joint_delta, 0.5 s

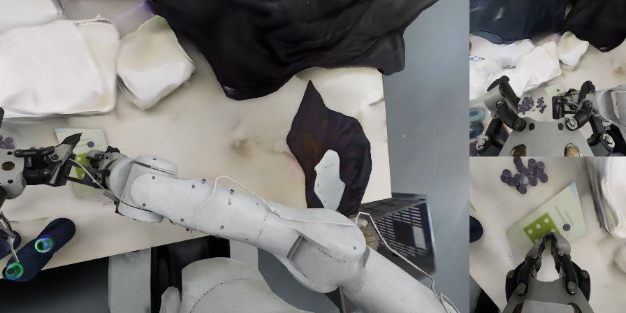R joints -47 -114 8 -42 -58 -1 47, 287 289 24, 15 47 -87, 96 -28 1, 12. L joints 109 -80 -121 -134 53 -30 -61, 357 342 262, 78 -22 -59, -29 -96 -3, 120. Camera 309 192 717, -1 -33 -94, 0 -94 33

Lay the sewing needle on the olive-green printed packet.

R502503499498501492499512
